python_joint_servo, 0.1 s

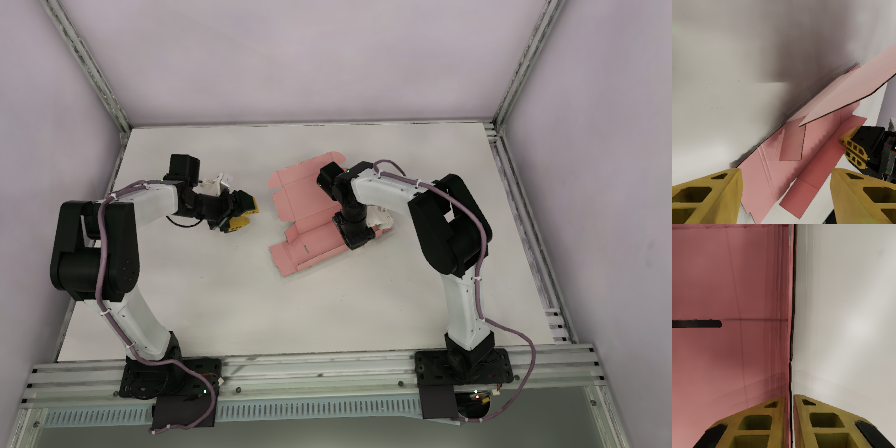R joints 36 117 83 -57 1 101, 304 -90 35, -1 -3 -100, -91 -41 2, 1. L joints -4 101 58 -24 47 -28, 357 158 90, 21 -74 -63, 14 -62 77, 42. Camera -179 -23 900, 53 -3 -85, -4 -100 1
right.servo_j([0.627, 2.036, 1.442, -0.994, 0.024, 1.765])
right.gripper.move(0.001)
left.servo_j([-0.063, 1.770, 1.020, -0.426, 0.819, -0.490])
left.gripper.move(0.042)

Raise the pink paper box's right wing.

right.gripper.move(0.000)
left.servo_j([-0.108, 1.719, 0.965, -0.331, 0.739, -0.481])
